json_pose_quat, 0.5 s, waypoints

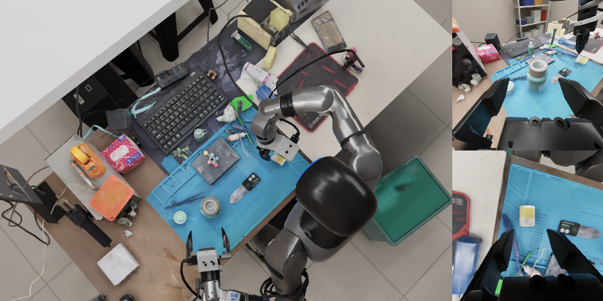R 199 -68 70, -34 -9 -94, -24 97 -1, 53. L 154 239 128, 76 -57 -32, -60 -80 -1, 81. Camera 122 203 1201, 15 -15 -98, -68 -73 0
{"right": {"position": [0.199, -0.068, 0.070], "rotation": [0.177, 0.118, -0.977, 0.024], "gripper": 0.053}, "left": {"position": [0.154, 0.239, 0.128], "rotation": [0.179, 0.769, -0.261, 0.556], "gripper": 0.081}}

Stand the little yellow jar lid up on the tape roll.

{"right": {"position": [0.183, -0.076, 0.018], "rotation": [0.174, 0.121, -0.977, 0.024]}, "left": {"rotation": [0.179, 0.769, -0.260, 0.556], "gripper": 0.082}}
